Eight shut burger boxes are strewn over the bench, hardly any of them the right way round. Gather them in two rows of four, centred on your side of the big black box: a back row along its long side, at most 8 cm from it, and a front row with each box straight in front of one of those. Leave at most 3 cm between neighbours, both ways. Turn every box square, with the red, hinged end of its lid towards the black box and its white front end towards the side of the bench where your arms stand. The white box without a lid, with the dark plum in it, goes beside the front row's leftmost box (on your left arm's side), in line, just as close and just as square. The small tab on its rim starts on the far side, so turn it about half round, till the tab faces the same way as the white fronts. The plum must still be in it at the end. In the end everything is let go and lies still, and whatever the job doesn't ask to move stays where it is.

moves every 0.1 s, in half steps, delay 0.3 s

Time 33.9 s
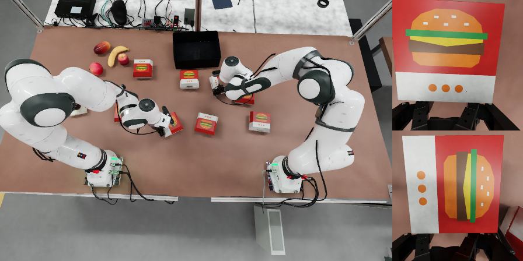C572 R546780399499600501597500522060e614637340 L446779337499600498551499414059e389615314

R521494528497460498500 L539488491503442500500
R527498527496450499500 L542492494502442501500
R529500529494444501500 L542494496500442500500
R527500530494442501500 L541498498499444502500
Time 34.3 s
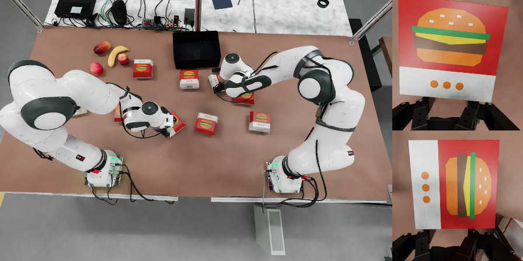C572 R547778404500600502595499531060e615637340 L451778334500600500574500432059e391616313

R524500532494442501500 L542502501497444500500
R519500531494442501500 L540502502497442500500
R514500532494442501500 L544504505497442500500
R511500533494442501500 L542502506496442502500
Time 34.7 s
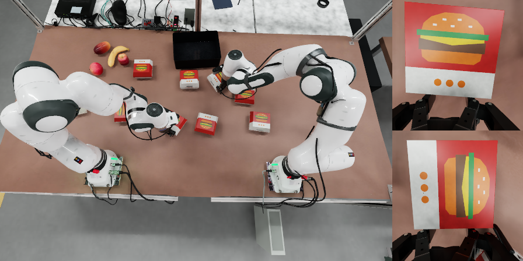C572 R551778409500600502584499554060e618639342 L457777333501600501590500456059e393616312

R508498533494440501500 L543502509496442502500
R504498535494440501500 L541502512496442502500
R500498534494440501500 L541502515496442502500
R497498535494442501500 L539502518496442502500
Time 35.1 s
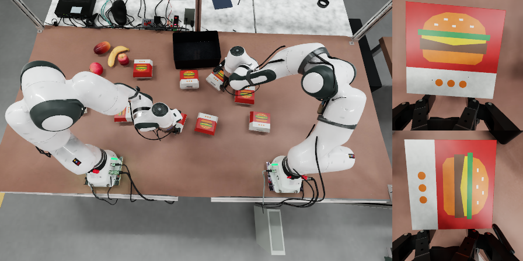C572 R555778415500600502566498575060e621642345 L464777334501600501599499483059e397618313

R494498535494442501500 L536502519496444502500
R491500536494442501500 L532502521496446502500
R487500535494440501500 L517502527498462503500
R484500535493440502500 L502502534498478503500
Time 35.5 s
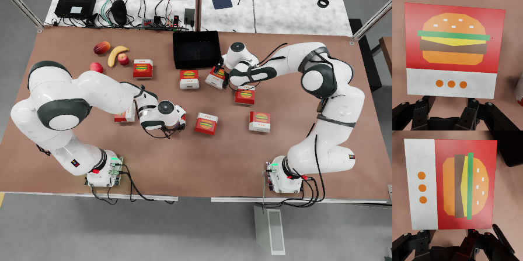C572 R556778421501600502542497591060e623645348 L470777337501600501599499511059e400619315

R480498535493440502500 L489502549497488500500
R478498533493442502500 L478500563497492500500
R482498521493458502500 L470500577497494500500
R486498509493474502500 L466498590
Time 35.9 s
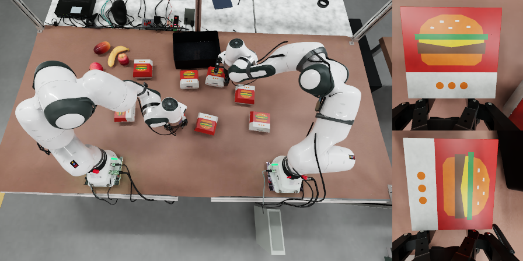C572 R555778428501600503515497599060e623650350 L473777341500600501596499528059e402621316

R488498499493484502500 L472500576
R490496493493490502500 L474500573
R493494490494492501500 L477500565
R493494490494492501500 L483500550494502501500
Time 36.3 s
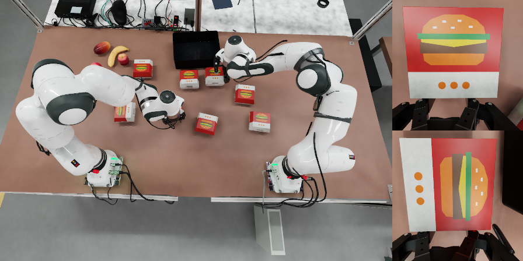C572 R554778432501600502498498600060e623654353 L469777352500600502595499531059e401621319

R493494490494492501500 L479500542494514501500
R494494488494492501500 L475500534494522501500
R494494488494492501500 L473500530494526501500
R494494488494492501500 L475498524496524499500
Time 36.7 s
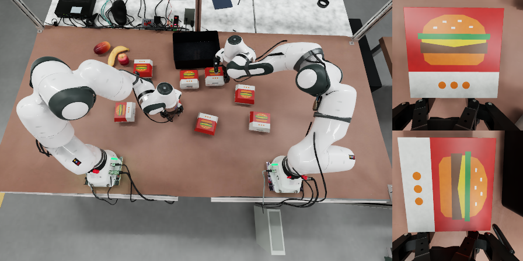C572 R553779432501600502497498600060e623654353 L466777362500600502595499531059e399622322

R494494488493492502500 L480498517496520499500
R494494488493492502500 L485496514496518499500
R493494490495494504500 L487496511496518499500
R494494491496496502500 L487496511496518499500
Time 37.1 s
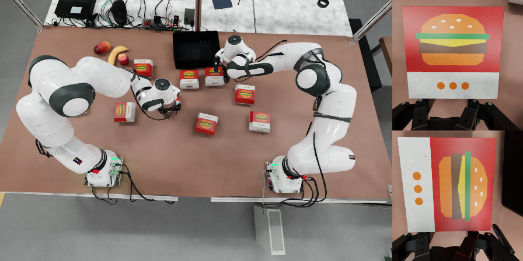C572 R553779432501600502496498600060e623654353 L462778367499600502598500520059e398623324

R494496491496496502500 L486496512496516499500
R496496492496496502500 L487496511496514499500
R496496492496496502500 L491496506496510499500
R496496492496496502500 L496498502496508499500
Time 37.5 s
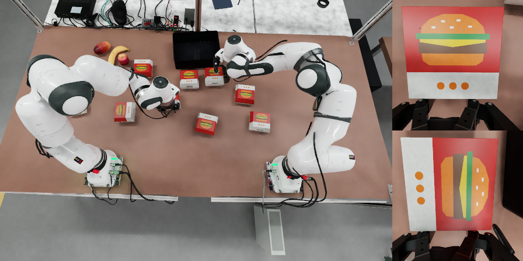C572 R553778432501600502495498600060e623655353 L460778369499600502599500513059e397623325

R496496492496496502500 L498498499496506499500
R496496492496496502500
R496496492
R498498493
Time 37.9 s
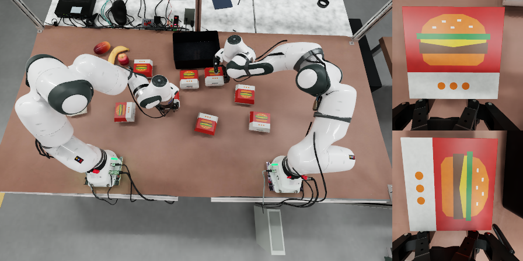C572 R553778432501600502495498600060e623655353 L459778371500600502600500509059e396623326

R498500496
hold
hold
hold
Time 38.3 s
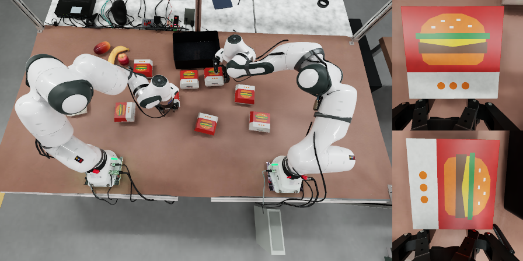C572 R553778431500600501493499600060e624655353 L459778371500600501600500507059e396623326

hold
hold
hold
hold
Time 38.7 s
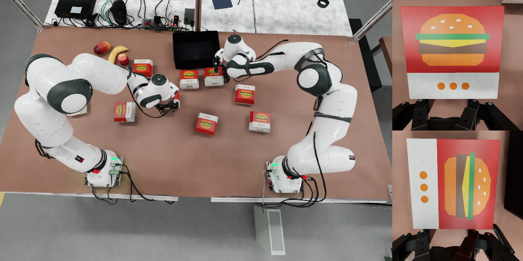C572 R553778431500600500493500600060e624655353 L459778371500600500600500507059e395623326

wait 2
R505498514504500501500 L501500516500498500500
R510498527509500502500 L502498534
R510498527514500501500 L502498561500496500500
R508500526520500503500 L503500584500494500500
R495502521523492502500 L498502600
R481502513523484502500 L492506608
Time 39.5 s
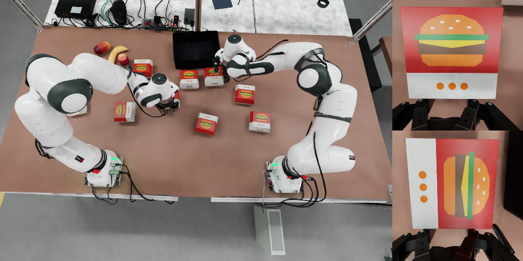C572 R553778432500600501493499600060e624655353 L459777372500600499600500507059e395623327

R479500505520484500500 L492508591
R471498489508496499500 L488508591
R467496474500508497500 L487508592502504501500
R472496474497512498500 L490504577
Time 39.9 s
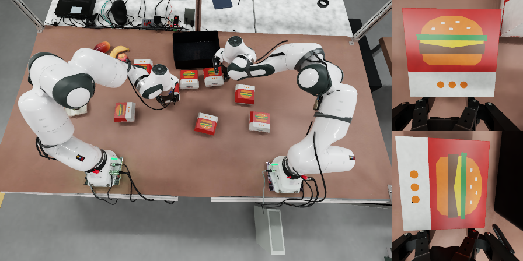C572 R551778436498600509487491599060e624655353 L459776384500600499600500509059e395626331

R473496475491516496500 L490504577
R474494478485518497500 L492504576502504501500
R479494487488516499500 L492504568
R482498494493512500500 L493504564
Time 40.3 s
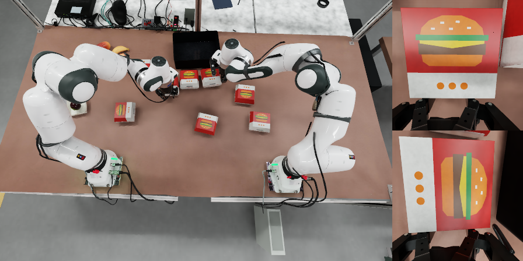C572 R547778433498600509486491599060e622655353 L457777396500600499600500508059e395629336

R490472497496508502500 L494504545
R498442496498508503500 L496504529
R501432498499508502500 L497502518
R511392495 L497464508
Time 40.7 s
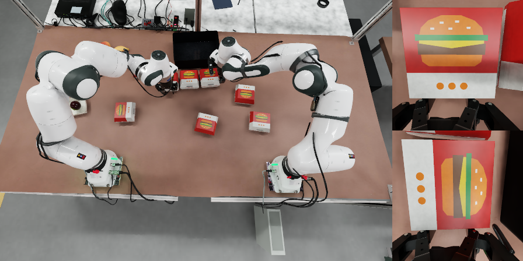C572 R545777431500600505490495599060e620655353 L456777404500600499600500507059e394632340

R518362493 L496428502
R520380490500512497500 L495398496
R521414485500522497500 L494380491
R520454483500530497500 L492374487
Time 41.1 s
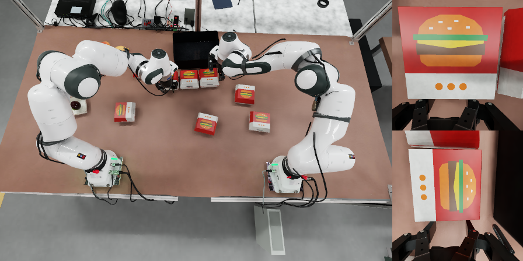C572 R544769432499600504493496600060e621653352 L457777406500600498600500507059e394632340

R517484480500528497500 L488404486
R518492476500538497500 L478438479503484500500
R521490475500548497500 L469466472502468501500
R523486472500556497500 L451488459502454501500
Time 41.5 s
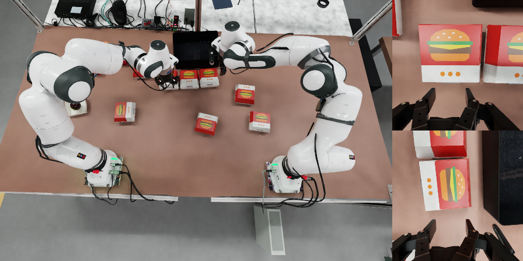C572 R544757433499600504500496600060e621647349 L458762406500600499600500507059e392626334

R526484472501560496500 L439494448502446501500
R527482470502562494500 L428492442503442502500
R525482469504562495500 L421490439504440501500
R524482471504562495500 L416486436506440502500
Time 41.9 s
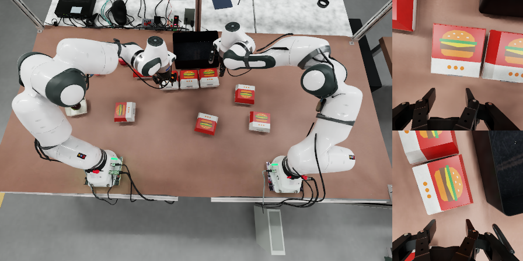C572 R545758431499600502521499598060e621646348 L456757404500600498598500519059e390623330

R526482472505562496500 L415486433507440500500
R525484473505564496500 L415486433507440500500
R526484475507564498500 L418486432507440500500
R526484475506564499500 L418486432507440500500
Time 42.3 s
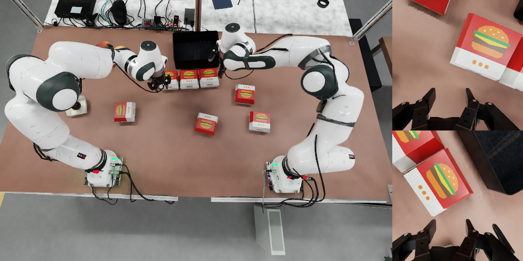C572 R546758427501600500547500588060e620644346 L448757397500600497589502545059e387619324

R526482475506564499500 L417486434507440500500
R526482475506564499500 L417488434507442500500
R526482475507564498500 L417488434507442500500
R525482476507564498500 L417488434507440500500
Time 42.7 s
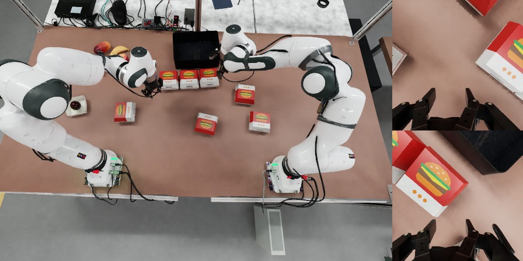C572 R548758424501600499570500571060e620641344 L438757388500600497573502568059e383615316

R526482475507564498500 L419488435507440500500
R525482476507564498500 L419488435507440500500
R525482476506564499500 L419488435507440500500
R527480477506564499500 L425488443507440500500
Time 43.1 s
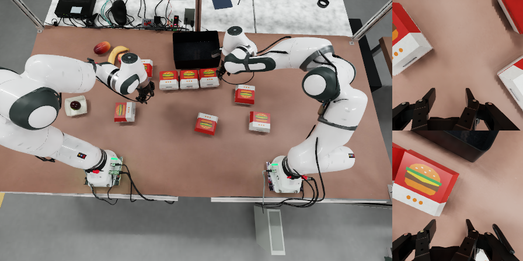C572 R549758421502600498588499548060e619638342 L429757380500600497552503585059e379612307

R527480477507564500500 L432488447507440500500
R528480476508564499500 L444488459509440502500
R528480476508566499500 L455490467509440502500
R528480476507566498500 L468510479509456502500
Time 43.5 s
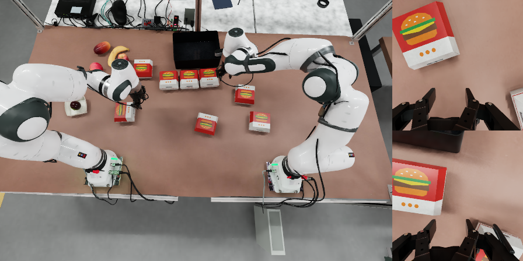C572 R550758418502600497598499521060e618636339 L420757372500600496527504596059e376610299

R528478476507566500500 L479530485507472500500
R527478477507564500500 L484548488507484500500
R528478479507564500500 L487560491506490499500
R529478477508566499500 L490570493504492501500
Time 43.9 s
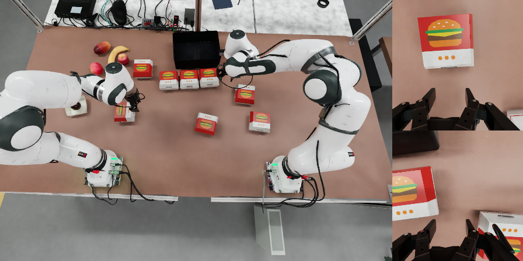C572 R551758415502600497600498492060e617634337 L415757368500600497503503600059e374609294

R528478479508566499500 L492572494502494501500
R527478477507566500500 L492574497
R527478477507566500500 L492572497
R528478479507566500500 L496564499
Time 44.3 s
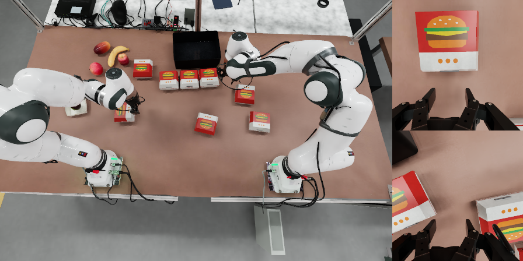C572 R553758413502600496593497465060e617631334 L414764368501600499499501600059e376610299

R528478479507566500500 L498558499
R528478479509566502500 L500538503
R528476479509566502500 L499522504
R528476479510566500500 L498508506
